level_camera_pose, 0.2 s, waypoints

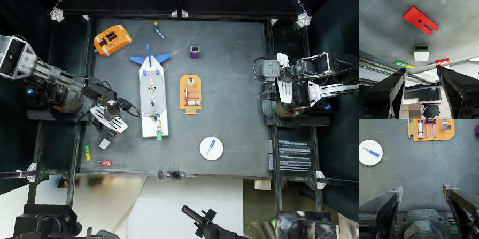R 262 703 236, -51 86 0, 2 1 100, 59. L -307 899 100, -31 83 -46, 82 -1 -57, 43. Camera 963, 0 98 18, 100 0 0
R566676309449586500502501600059 L423725275469583454582499443043

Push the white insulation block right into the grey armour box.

R565678309451587501502500600059 L423725275469583454582499443044
